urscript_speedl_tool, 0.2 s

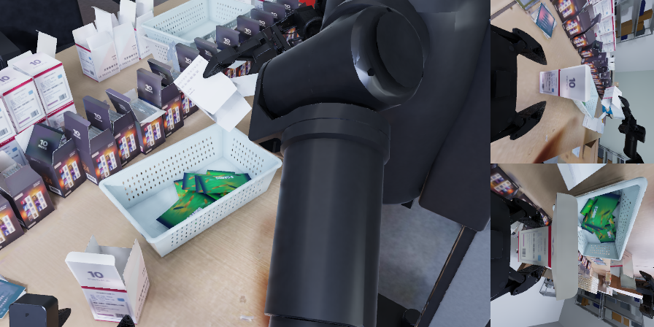R -78 559 889, -86 46 -21, -36 -84 -40, 79. L -240 682 402, 11 47 87, 99 0 -12, 92. Camera 770, 0 67 75, 100 0 0

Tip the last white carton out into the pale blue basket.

speedl(in_tool([-0.067, -0.122, -0.040, 0.07, 0.17, 1.08]), a=5) # right
rq_move(52) # right
speedl(in_tool([0.000, 0.000, 0.000, 0.00, 0.00, 0.00]), a=5) # left
rq_move(0) # left
